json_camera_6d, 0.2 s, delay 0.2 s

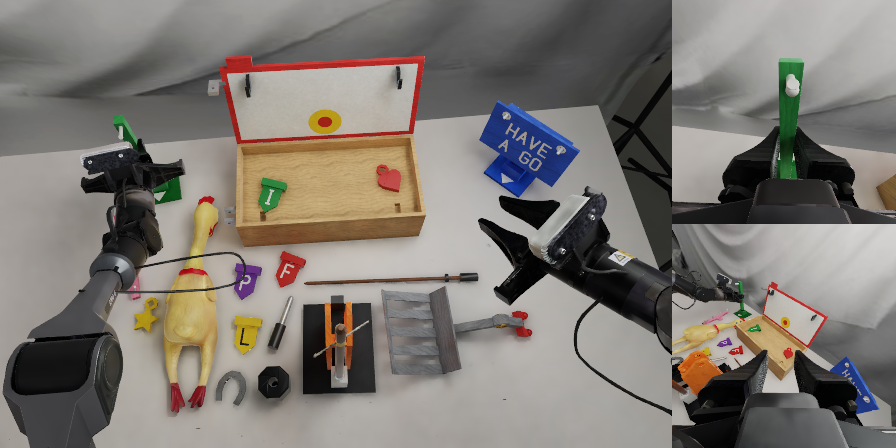R 196 -9 626, -60 -45 66, 69 -70 15, 31. L -351 -131 905, -22 -74 64, 97 -21 10, 16. Camera 899, 0 -43 -90
{"right": {"position": [0.196, -0.009, 0.626], "rotation": [-0.393, -0.545, -0.740, 0.694, -0.704, 0.150], "gripper": 0.031}, "left": {"position": [-0.351, -0.131, 0.905], "rotation": [-0.055, -0.645, -0.762, 0.973, -0.206, 0.103], "gripper": 0.016}}

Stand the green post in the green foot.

{"right": {"position": [0.196, -0.009, 0.625], "rotation": [-0.394, -0.545, -0.740, 0.693, -0.705, 0.151], "gripper": 0.032}, "left": {"position": [-0.352, -0.124, 0.922], "rotation": [-0.056, -0.647, -0.760, 0.973, -0.206, 0.103], "gripper": 0.000}}
